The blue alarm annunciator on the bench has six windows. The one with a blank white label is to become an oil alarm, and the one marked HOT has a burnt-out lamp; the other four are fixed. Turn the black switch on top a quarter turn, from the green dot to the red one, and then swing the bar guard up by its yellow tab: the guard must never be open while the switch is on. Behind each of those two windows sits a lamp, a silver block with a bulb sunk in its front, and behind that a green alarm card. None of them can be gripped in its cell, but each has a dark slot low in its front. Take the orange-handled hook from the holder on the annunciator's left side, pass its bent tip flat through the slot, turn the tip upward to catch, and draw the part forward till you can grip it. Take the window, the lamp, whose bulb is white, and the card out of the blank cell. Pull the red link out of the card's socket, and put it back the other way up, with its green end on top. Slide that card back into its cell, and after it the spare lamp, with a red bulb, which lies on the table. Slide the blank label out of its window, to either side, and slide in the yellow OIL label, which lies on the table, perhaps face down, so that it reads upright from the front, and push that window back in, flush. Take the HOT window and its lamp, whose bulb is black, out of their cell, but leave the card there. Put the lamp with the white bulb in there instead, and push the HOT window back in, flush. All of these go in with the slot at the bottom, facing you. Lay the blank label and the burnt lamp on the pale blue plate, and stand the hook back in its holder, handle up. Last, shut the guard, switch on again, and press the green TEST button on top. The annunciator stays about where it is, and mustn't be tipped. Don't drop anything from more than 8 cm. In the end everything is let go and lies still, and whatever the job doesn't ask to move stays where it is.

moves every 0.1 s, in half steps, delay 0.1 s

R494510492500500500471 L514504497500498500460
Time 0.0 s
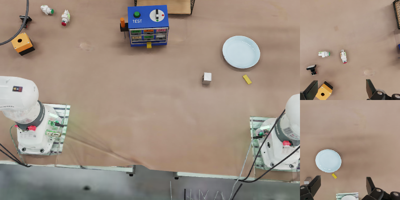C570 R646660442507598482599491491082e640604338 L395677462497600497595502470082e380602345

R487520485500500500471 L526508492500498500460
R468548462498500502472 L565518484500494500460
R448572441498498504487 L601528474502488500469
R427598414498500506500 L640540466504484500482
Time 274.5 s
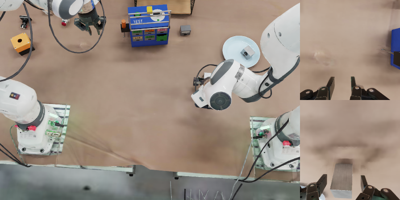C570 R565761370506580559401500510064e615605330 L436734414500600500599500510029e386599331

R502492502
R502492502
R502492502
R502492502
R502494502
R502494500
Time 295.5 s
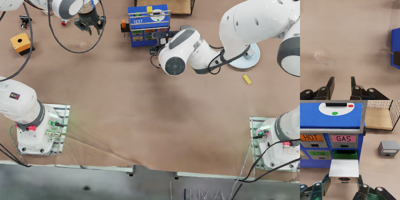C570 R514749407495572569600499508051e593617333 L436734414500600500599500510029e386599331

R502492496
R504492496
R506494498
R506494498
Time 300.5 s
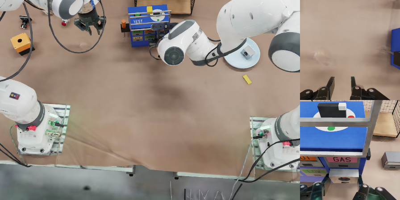C570 R512749418494572570600500509051e591621337 L436734414500600500599500510029e386599331

hold
R502500496500502500519
R502500496500502500519
R502500496500502500519
R502500496500502500514
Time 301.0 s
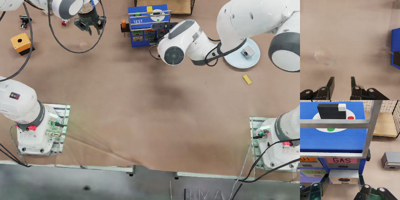C570 R513749418494571570600500509061e591621337 L436734414500600500599500510029e386599331

R501504488
R501506486
R501506488
R503504490
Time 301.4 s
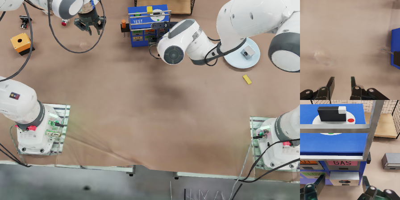C570 R512749418494571570600501508069e591621337 L436734414500600500599500510029e386599331

R506504494
R508504496
R508504498
R506502498
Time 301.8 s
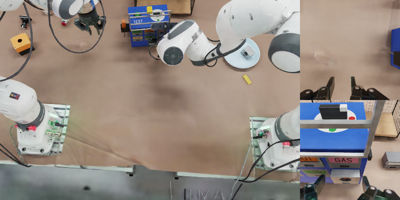C570 R512749417494571570600500508069e591621337 L436734414500600500599500510029e386599331

hold
hold
R501494488
R503490478
R514484457
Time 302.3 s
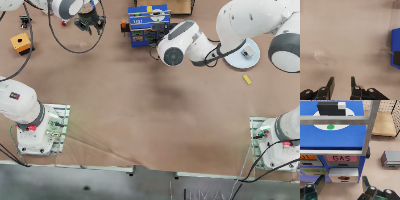C570 R513750417495572570600500508069e591620336 L436734414500600500599500510029e386599331

R525474440
R561468438498502500508
R595464444496502502508
R633466478494502502508
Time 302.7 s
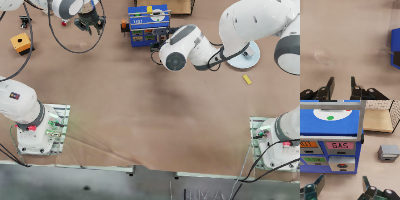C570 R516749410495572569600498508073e594617334 L436734414500600500599500510029e386599331

R661470511494500502500
R647482556492498504500
R625496585490496507500
R572508598490496507500
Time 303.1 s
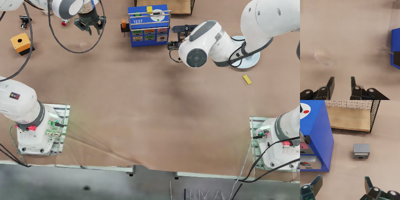C570 R537746413498574567600497506077e603611332 L436734414500600500599500510029e386599331

R526520599492496504500
R488522573496494504500
R463526554498490502500
R460526532498490502500
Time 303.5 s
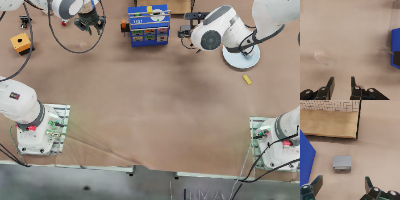C570 R547747425498576565600499504077e607611337 L436734414500600500599500510029e386599331

R467522522498490500500
R475516515498492500500
R479510513498492502500
R479506511498492502500
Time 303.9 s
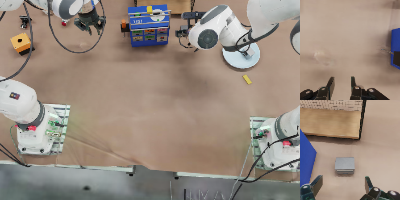C570 R545749427498576565600499505077e605613339 L436734414500600500599500510029e386599331

R479506511498492502500
R485506511500494500500
R491508511
R496508508
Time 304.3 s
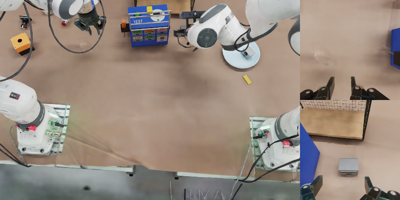C570 R543749428496577564600500507077e604614340 L436734414500600500599500510029e386599331

R498504504
hold
R502496498
R502494496
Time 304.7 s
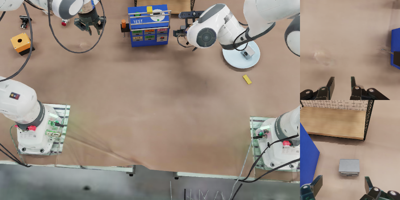C570 R543750429495577564600499508077e603615341 L436734414500600500599500510029e386599331

R502496496
R502496496
R504500498
R508506500
R510522505
R515538513
R511554519
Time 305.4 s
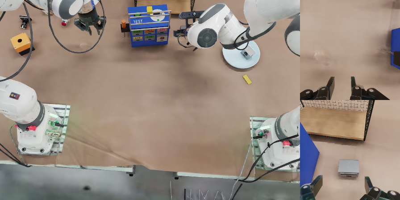C570 R543751429495576565600499509077e603616342 L436734414500600500599500510029e386599331

R506564528
R496560532
R490554533
R488540527
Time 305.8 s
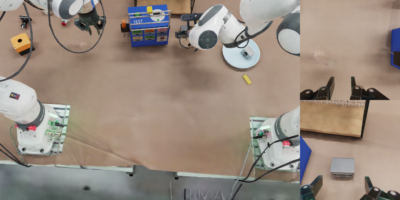C570 R546758432496576564600498509077e600619345 L436734414500600500599500510029e386599331

R489530521
R491518513
R492512508
R494508504
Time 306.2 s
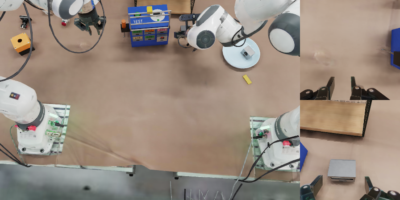C570 R545761435496576564600498509077e598623348 L436734414500600500599500510029e386599331

R494506502
R496506502
R496506502
R496506502
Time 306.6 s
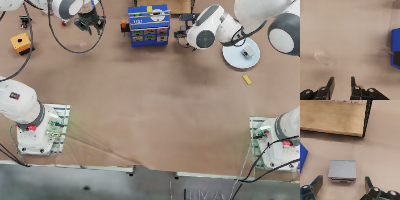C570 R545761435496576564600499508077e598623348 L436734414500600500599500510029e386599331

R498506500
R498504500
hold
hold
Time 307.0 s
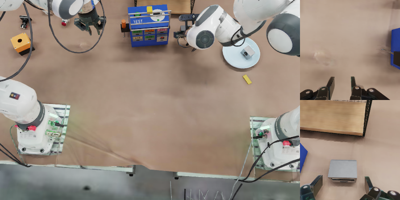C570 R544762435495577564600499508077e598624348 L436734414500600500599500510029e386599331

hold
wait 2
R502498500500500500460
R502498500500500500460
R500498500500500500460
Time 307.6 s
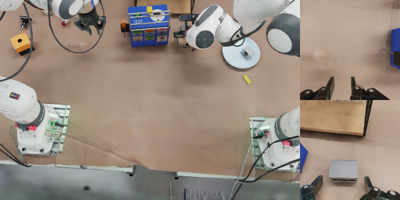C570 R544762436495577564600500508069e597624349 L436734414500600500599500510029e386599331

R500498500500500500460
R500498498500500500460
R500498500500500500460
R500498500500500500460
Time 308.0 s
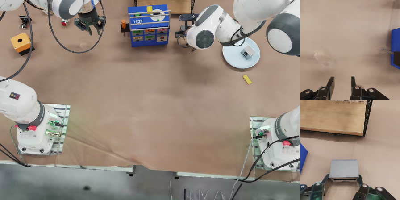C570 R544762436495577564600500508050e598624349 L436734414500600500599500510029e386599331

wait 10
R502492498
R502486498
R507472478
R514460457
R511450413
R511444373
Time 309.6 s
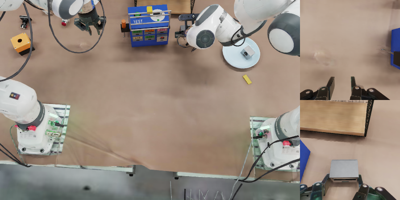C570 R543761434494577564600501508050e598622347 L436734414500600500599500510029e386599331

R485442347
R463442338
R430444362506504496490
R412450391506502496490
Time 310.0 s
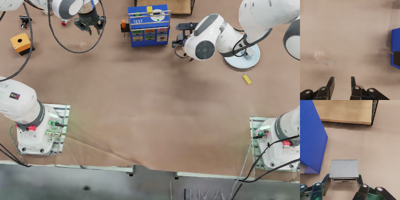C570 R536755414492578562600503509050e601615339 L436734414500600500599500510029e386599331

R406460441506502494490
R407468481504502494490
R425478514504502494490
R436490532504502494490
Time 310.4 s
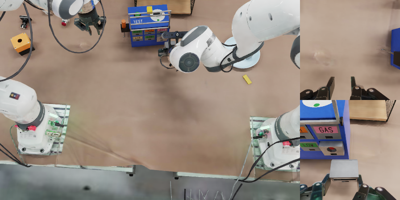C570 R520748403491577563599503510050e599613332 L436734414500600500599500510029e386599331

R462506530502504492490
R479516521502504492490e479522519
R491518513502502492490
R498516506500502492490
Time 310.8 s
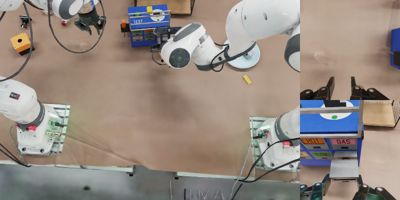C570 R514746406491577564599503510050e597615333 L436734414500600500599500510029e386599331

R504510508502502494490
R504508508502502494490
R504508506502502494490
R502508504502502494490
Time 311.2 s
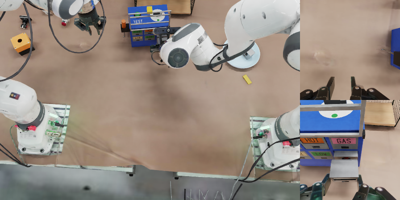C570 R514747406492577564600502509050e596616334 L436734414500600500599500510029e386599331

R500506502
R500504500
hold
hold
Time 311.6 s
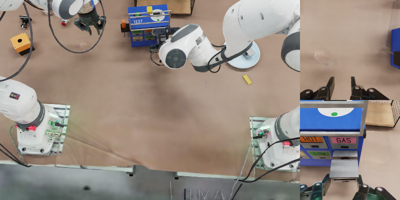C570 R514748407494576564600500509050e596616335 L436734414500600500599500510029e386599331

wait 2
R500498502
R500498504
R499498512500502500490
R499500518500504500490
R497502524
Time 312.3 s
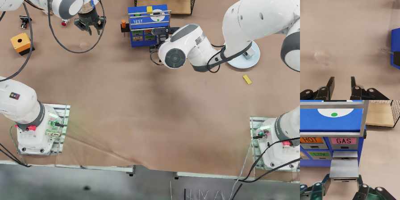C570 R514748407495576564600500508050e595617335 L436734414500600500599500510029e386599331

R498504528500506500490
R500506526
R499506524
R499504518
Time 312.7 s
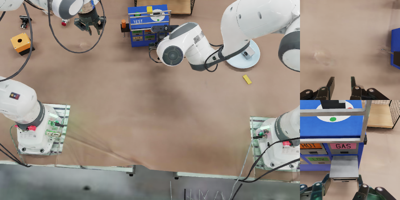C570 R513748410497576564600500505050e595617336 L436734414500600500599500510029e386599331

R501504516
R503502512
R503502510
R503502510
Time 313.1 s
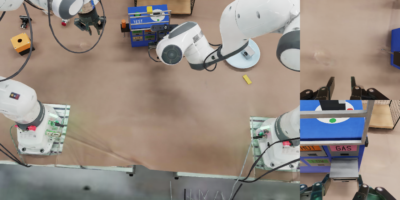C570 R513748411497576564600500505050e594618336 L436734414500600500599500510029e386599331

R502500508
R502502508
R502502506
hold
hold
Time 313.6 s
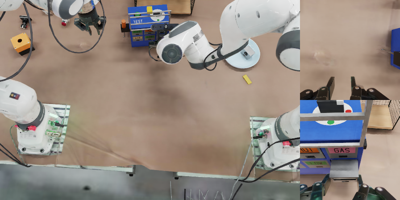C570 R513748412497576565600500505050e594618336 L436734414500600500599500510029e386599331

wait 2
R498500500
R498500502
R496500506
R497500510
R497500514
R497498520
R497498520
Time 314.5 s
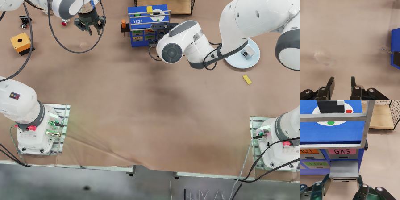C570 R513748413497577564600500505050e594619337 L436734414500600500599500510029e386599331

R499498520
R499498516
R501498510
R500498506
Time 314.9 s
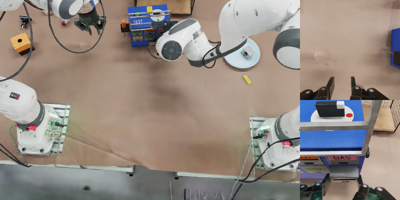C570 R513748415497576564600500505050e594620338 L436734414500600500599500510029e386599331

hold
hold
hold
R502498500500500500519
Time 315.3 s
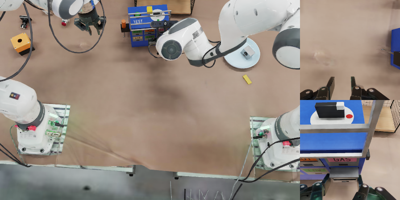C570 R513748416497576564600500505050e593620338 L436734414500600500599500510029e386599331

R502498500500500500519
R502498500500500500519
R500498498500500500514
R500500494
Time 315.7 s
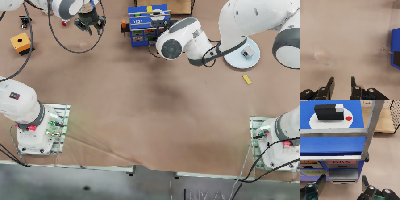C570 R513748417497576565600500505068e594620338 L436734414500600500599500510029e386599331

R499502490
R499502490
R499502490
R500502492
R502502492
R502502494
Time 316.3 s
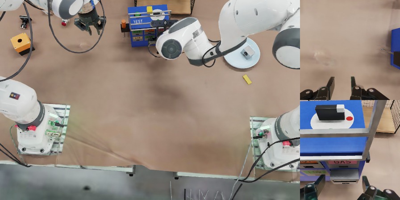C570 R512748417497576565600500505069e594620338 L436734414500600500599500510029e386599331

R504500496
R504500496
R506500496
R505496486
R505490478
R516482457498502498500
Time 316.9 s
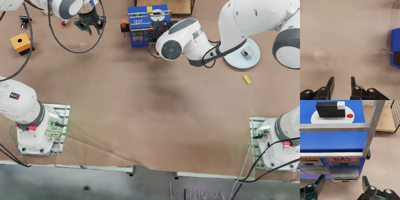C570 R512749415497577564600500506069e594619338 L436734414500600500599500510029e386599331

R527474440496502494500
R566468430489500483500
R602464428482498473500
R646466431474496463500
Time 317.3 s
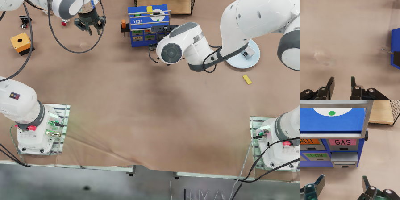C570 R515749407500580560600496506069e596617336 L436734414500600500599500510029e386599331

R677470436465492458500
R695474441458490460468
R701476442454486465468
R699478440452484475469
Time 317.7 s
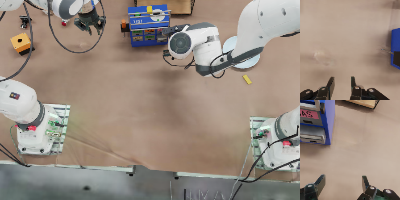C570 R537748397515589543597478513061e606609331 L436734414500600500599500510029e386599331

R697480438451484481484
R695482435453482491500
R690484433454480499500
R688488433458480506500
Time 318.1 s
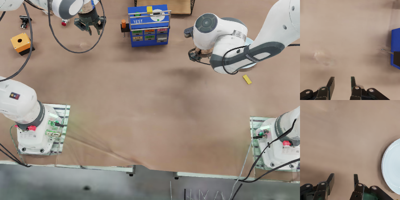C570 R565748389521596517593475528037e619603326 L436734414500600500599500510029e386599331

R685490435461480514500
R681496437469482522500
R675504440475482525500
R657510445483486523500
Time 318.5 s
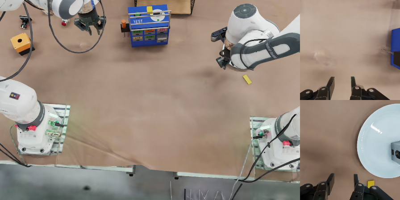C570 R593750379515599496590488542037e632599318 L436734414500600500599500510029e386599331

R639516448491490521500
R596512462497494514500
R561508474503498510500e526498462
R527498490504498506500e512498469
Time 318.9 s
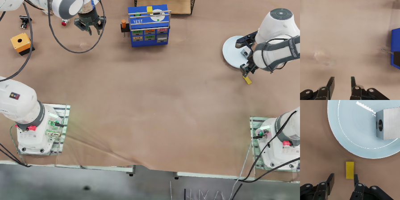C570 R614754371507599488589499546037e640598312 L436734414500600500599500510029e386599331

R510492501506498504500
R500488506
R496486508
R498486506
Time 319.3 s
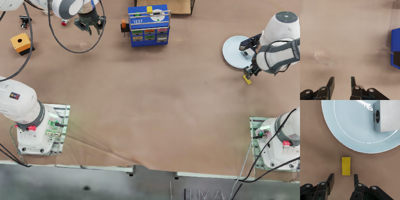C570 R617755370506599488588500547037e641598311 L436734414500600500599500510029e386599331

R498486506
R500488504
R500490502
R500494500
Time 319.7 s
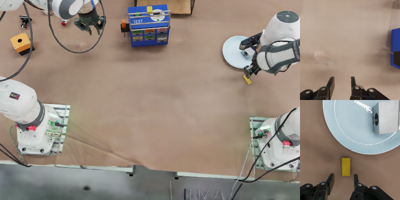C570 R617754371505599490588500547037e641597310 L436734414500600500599500510029e386599331

hold
hold
hold
hold
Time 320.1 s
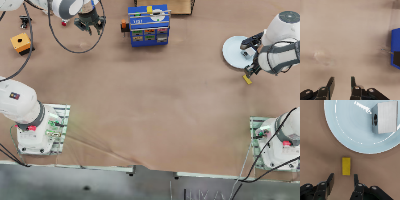C570 R617753371505599491588500547037e642597308 L436734414500600500599500510029e386599331

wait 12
R500508502
R498512504
R498520506
R496526506502500500500
R496534506
R498540502
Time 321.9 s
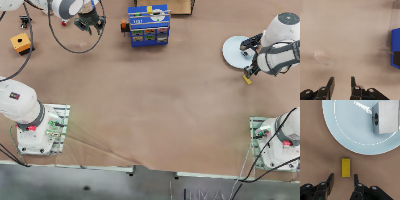C570 R617755371505600491588500547037e641598311 L436734414500600500599500510029e386599331

R498544500
R498546498
R498540498
R498534498
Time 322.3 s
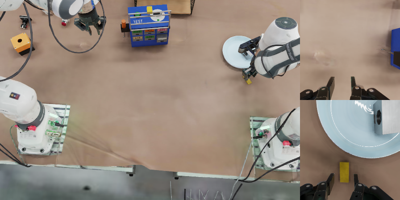C570 R617761371504600492589500547037e637598318 L436734414500600500599500510029e386599331

R496524500
R494516502
R494510504
R494506506
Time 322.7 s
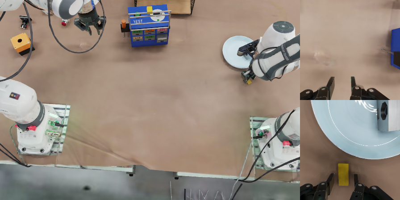C570 R618765370505599491589500547037e634600323 L436734414500600500599500510029e386599331

R494504506
R494504506
R494502504
R494502504
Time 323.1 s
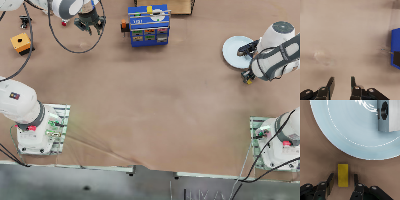C570 R617765370505600491588500547037e634600324 L436734414500600500599500510029e386599331

R494502504
R494502504
R494502504
R496500504
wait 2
